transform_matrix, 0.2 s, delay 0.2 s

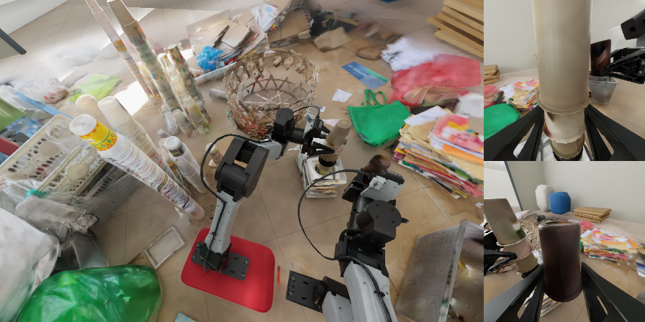R 336 -225 437, 97 -20 -16, -21 -98 0, 51. L 450 -122 409, -10 -99 1, -99 10 -1, 58. Camera 42 0 948, 44 26 -86, 29 -95 -14
right matrix: 0.153 -0.205 0.967 0.336 -0.030 -0.979 -0.203 -0.225 0.988 0.002 -0.155 0.437; gripper: 0.051
left matrix: -0.014 -0.994 -0.105 0.450 0.008 0.105 -0.994 -0.122 1.000 -0.015 0.006 0.409; gripper: 0.058

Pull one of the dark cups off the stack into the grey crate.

right gripper: 0.049
left matrix: -0.005 -0.994 -0.113 0.448 0.007 0.113 -0.994 -0.122 1.000 -0.006 0.006 0.405; gripper: 0.055
